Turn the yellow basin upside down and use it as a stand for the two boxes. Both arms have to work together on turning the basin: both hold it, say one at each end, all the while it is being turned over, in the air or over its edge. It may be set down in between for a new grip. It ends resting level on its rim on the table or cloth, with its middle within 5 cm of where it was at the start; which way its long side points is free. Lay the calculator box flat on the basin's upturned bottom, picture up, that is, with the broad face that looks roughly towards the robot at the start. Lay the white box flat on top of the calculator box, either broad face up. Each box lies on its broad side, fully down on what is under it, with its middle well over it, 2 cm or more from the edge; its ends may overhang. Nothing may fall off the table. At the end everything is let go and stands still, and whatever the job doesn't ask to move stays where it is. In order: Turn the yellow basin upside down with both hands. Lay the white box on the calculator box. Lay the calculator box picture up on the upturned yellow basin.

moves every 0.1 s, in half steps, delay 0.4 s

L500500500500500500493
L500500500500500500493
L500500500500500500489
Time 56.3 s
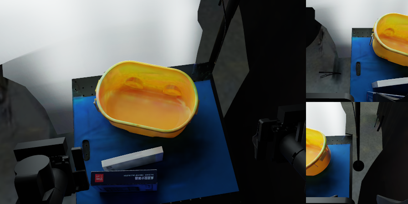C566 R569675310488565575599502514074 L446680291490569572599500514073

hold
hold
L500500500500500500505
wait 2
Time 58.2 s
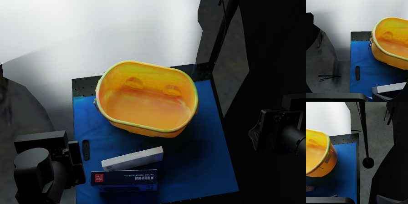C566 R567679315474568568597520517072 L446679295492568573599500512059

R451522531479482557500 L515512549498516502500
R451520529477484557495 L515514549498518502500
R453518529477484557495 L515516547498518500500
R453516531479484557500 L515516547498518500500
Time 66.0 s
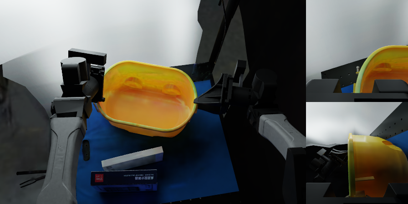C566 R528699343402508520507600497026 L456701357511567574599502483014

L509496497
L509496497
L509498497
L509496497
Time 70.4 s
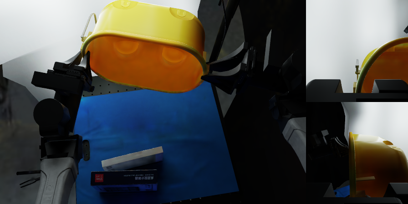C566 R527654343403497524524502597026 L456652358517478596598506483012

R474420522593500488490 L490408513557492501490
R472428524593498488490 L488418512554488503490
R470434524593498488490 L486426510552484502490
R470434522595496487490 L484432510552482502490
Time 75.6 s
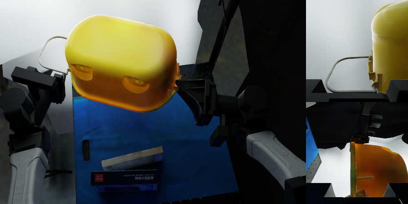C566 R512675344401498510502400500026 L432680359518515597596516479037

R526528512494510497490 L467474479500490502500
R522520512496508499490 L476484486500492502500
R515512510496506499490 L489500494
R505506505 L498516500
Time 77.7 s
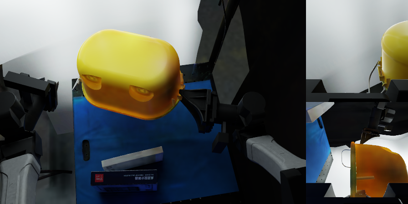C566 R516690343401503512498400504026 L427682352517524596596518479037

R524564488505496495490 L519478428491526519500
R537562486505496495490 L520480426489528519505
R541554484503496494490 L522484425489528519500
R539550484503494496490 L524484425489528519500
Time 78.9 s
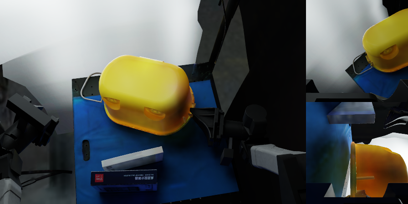C566 R526715341402511515489401503026 L430682327536547580579529447049

R503536480433506485500 L520462426497528520500
R507546479432510483500 L519464428495528519505
R509542481434512481489 L519464428495528519505
R509530483438512480495 L517466430495528519505
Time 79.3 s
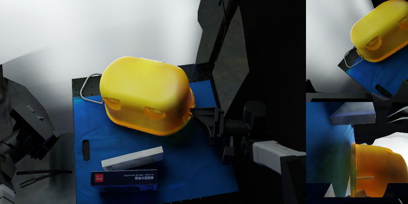C566 R527715341402515513486401509027 L432682318541556572570531436053

R506522485443512479500 L516466428495528519500
R513508482454510485500 L514468427495526519500
R522500475465510490500 L512468427495526521500
R531492470472510498500 L512470425494526523506
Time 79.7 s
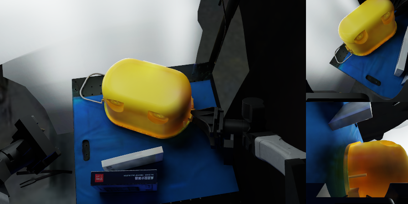C566 R528720340404525512480408534031 L434682308545563563559531426057

R537492469476510500500 L509470431496524524506
R533506469476508500500 L504470446499518518500
R532512467473506504500 L503470458501514516500
R526512464472504508500 L499472467504512515500
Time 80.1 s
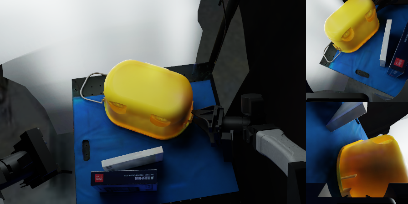C566 R529719340406532512476414546032 L436681299549570552548529417059

R520506461472502510500 L498472471504510515500
R518500462474502510500 L500470476506508513500
R516496466476500510500 L499470480506506513500
R514498466476500510500 L499468482508506511500
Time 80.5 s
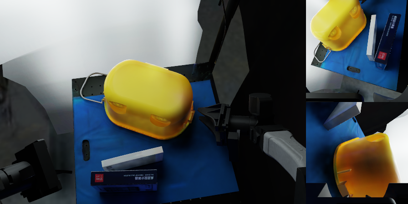C566 R533716340407532516478414545032 L437681292549574545539527412063

R514500466476500510500 L499470482506506511500
R514504466474500510500 L499470484506506511500
R507506467474500508500 L498470488509504509500
R503510468474500508500 L497470491509504509500
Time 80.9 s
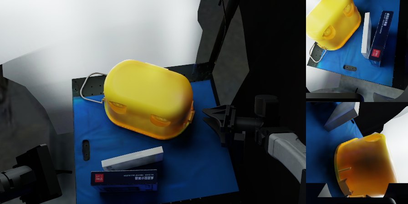C566 R536714339406529517481413546032 L437681289549577541534526410063

R501512468475500506500 L497470493511502510500
R501512470475500506500 L497470495511502508500
R502512474477500504500 L497470495511502508500
R502510476477500504500 L496474497509500507500
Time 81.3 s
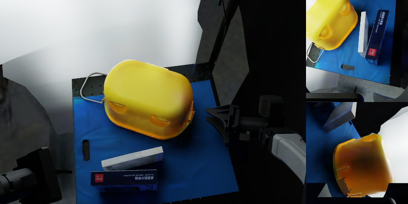C566 R538713339405527517484413546032 L438681287549578539532525409063

R502512476479500503500 L496482499505500505500
R501510480481500503500 L498494500
R500510486488500502500
R501506492494500501500 L500506500
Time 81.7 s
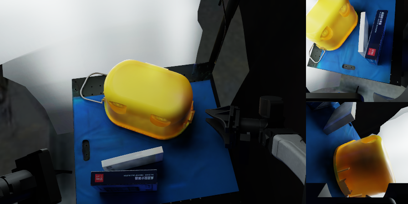C566 R538713338405526516484414548032 L437679287547578541531529409063

L500506500
L500504500
L500504500
R499498504 L500504500
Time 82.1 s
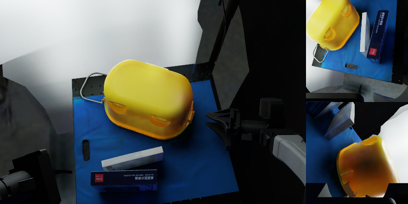C566 R538714335404526514486418555032 L437677287546578542530531410063

L500504500
L500504500
L500504500
L500504500
L500504500
L500504500
R490472496495504491505 L503506496498502500500
R481444491487508482505 L507510493496504501500
R478424488482512475500 L508512489495506503500
R470416485476514470500 L510514485495508503500
R468426483471516467500 L513516482495508505500
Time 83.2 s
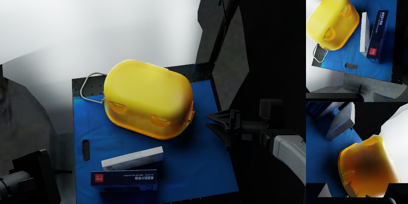C566 R538714334404526513486418556033 L437677286546578542530531410063

R477456478465518468500 L515512482495508505500
R471478465457522465500 L517508480497510508505
R464492456454524460500 L519504481497510508505
R472502459459522465500 L517500480499508506500
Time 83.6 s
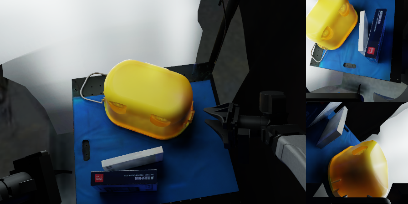C566 R534699333407534516481421558037 L437678285545579540529530409063

R464506456463522464505 L517500480499508506500
R463514454465524462505 L517502480499508508500
R468518459467524464500 L517502480499510508500
R459518455469524465500 L517502480499510508500
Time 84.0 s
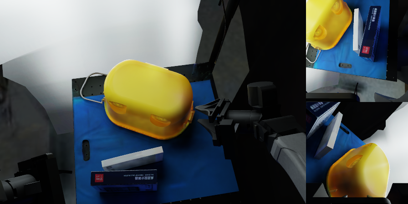C566 R526691329414548515474432569037 L439681283545582536525527407067

R456524457469524465500 L515502480499510508500
R462528462469524465500 L515502480499508506500
R454538458467524462500 L517502480499510506500
R458548459466524460500 L517502480499508506500
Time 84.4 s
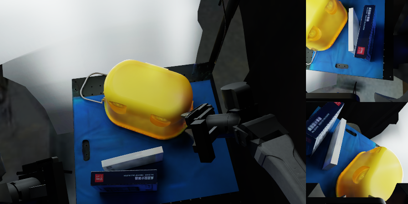C566 R517690322422562512469446578042 L440682281544583533522526406067

R462554458466524460500 L515502482499508506500
R483548467473520467500 L512500486501508506500
R492542472476520472505 L512498488501506506500
R496538475480518473505 L512498488501506506500
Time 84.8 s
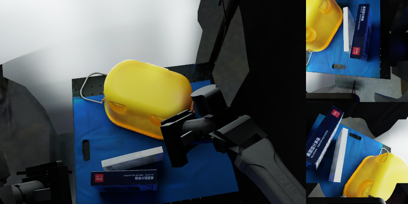C566 R507688316431572510469457585042 L441683279544585530518524405067

R489534480482516475500 L512498488501506504500
R487534482483512477500 L510498489501506504500
R487534478483510479500 L510498489502506502500
R493534481485510479500 L510498489502506502500
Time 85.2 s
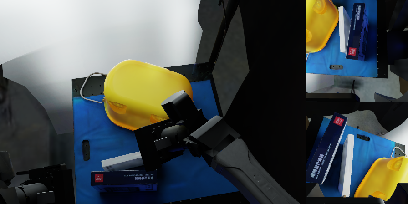C566 R500691310440580506470470590045 L442684278543586528516523404067

R496532485487510480500 L512498490
R496530485489508482500 L512498490
R494530485489506482500 L512498490
R496530487488506484500 L509496491501504504500
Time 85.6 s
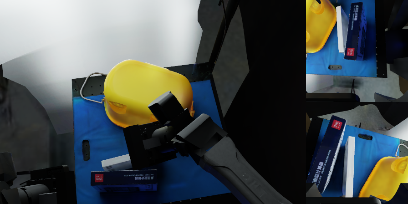C566 R496692308445583505472476593047 L443684277542587527514523404067

R499528492490506484500 L509496493501504504500
R503528494492504487500 L509496495
R505528495494504487500 L507494495
R505528497496502489500 L505496495
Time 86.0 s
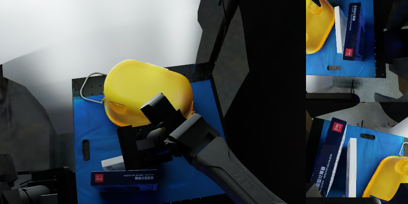C566 R495692307448585503473480594047 L443685277542587526514522403067

R503526496496502489500 L503496496
R503524496495502491500
R502516498497502493500
R502506500
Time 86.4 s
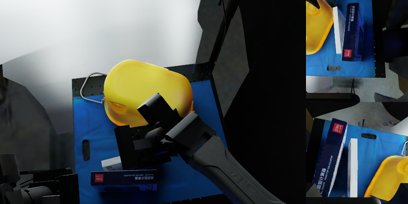C566 R495693306450586502474482595047 L444684276541587526512523403067

R500496502
R498494502
R498494502
hold
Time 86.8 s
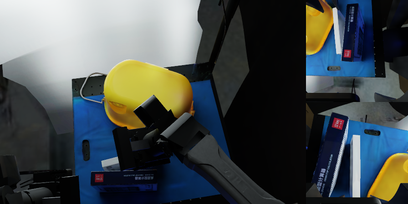C566 R495697306454589501474486595047 L444684276541587526512523403067

hold
R496518501494498499500
R495538503490498498500
R495540503488498498500
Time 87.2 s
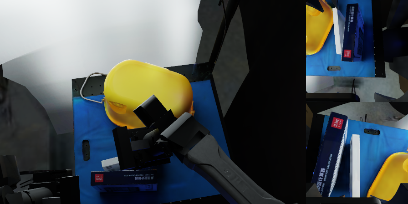C566 R495696306454589501474485596047 L444684276541587526512523403067

R498548502484498497500
R496544501484498499500
R494536499486498500500
R498532500489498502500
R500526500491498503500
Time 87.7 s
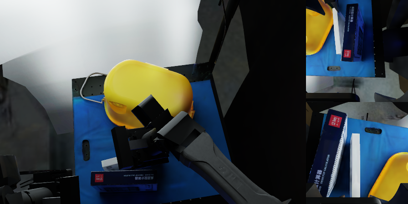C566 R494700306455590499474488596047 L444684276541587526512523403067

R502524500493498503500
R502526502
R502532502
R502536502
